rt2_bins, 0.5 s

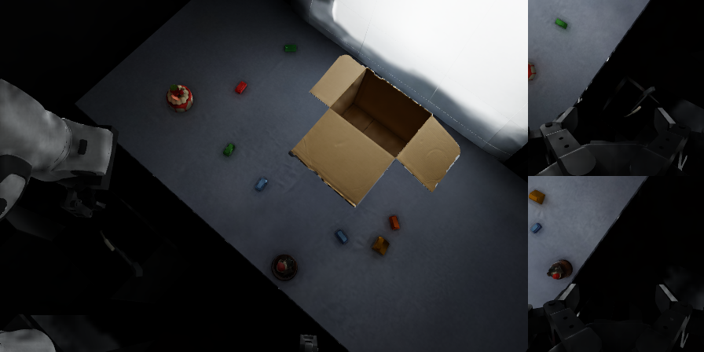R 388 -189 277, 12 -2 -99, -80 -60 -9, 85. L 401 291 281, 9 -3 -100, -80 -60 -5, 85. Camera 420 -74 998, 23 21 -95, 66 -75 0

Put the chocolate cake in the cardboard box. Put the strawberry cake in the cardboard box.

0 148 150 111 121 118 197 0 160 147 114 123 123 197 0
